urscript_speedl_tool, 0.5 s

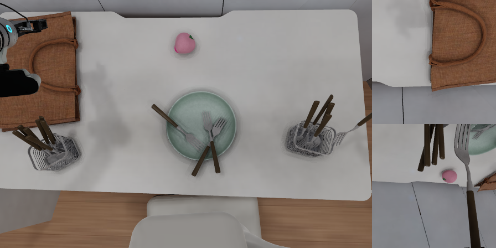R 330 545 133, -66 38 65, -75 -26 -61, 12. L -400 585 345, -21 79 58, -98 -17 -12, 61. Camera 889, -6 98 18, 100 6 0

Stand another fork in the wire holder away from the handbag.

speedl(in_tool([0.104, -0.031, 0.042, 0.00, 0.00, -0.01]), a=5) # right
rq_move(216) # right
speedl(in_tool([0.000, 0.000, 0.000, 0.00, 0.00, 0.00]), a=5) # left
rq_move(0) # left
